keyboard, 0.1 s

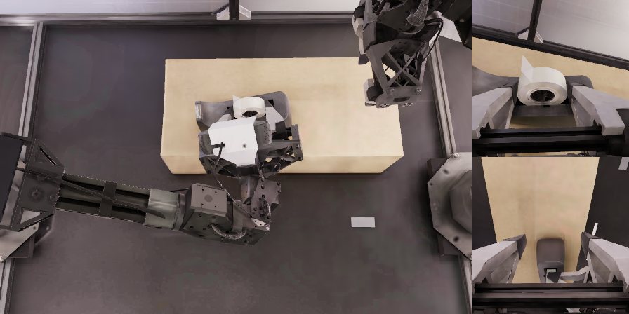R 179 536 275, -2 100 0, 7 1 -100, 60. L 17 628 265, 0 37 93, 97 -23 8, 51. Camera 815, -1 96 28, 100 1 0

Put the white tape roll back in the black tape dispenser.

L> z10
